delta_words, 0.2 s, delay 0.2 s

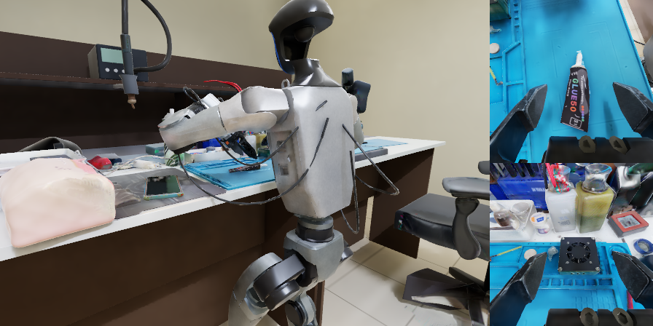R 106 127 1001, -51 51 69, 81 0 59, 82. L 7 136 775, 60 74 30, 43 1 -90, 82. Camera 191, 0 21 98, 100 0 0

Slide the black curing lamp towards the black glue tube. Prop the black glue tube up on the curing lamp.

R left 4 down 12 away 6 tipaway 0 L right 8 down 10 away 4 cw 1 close 14
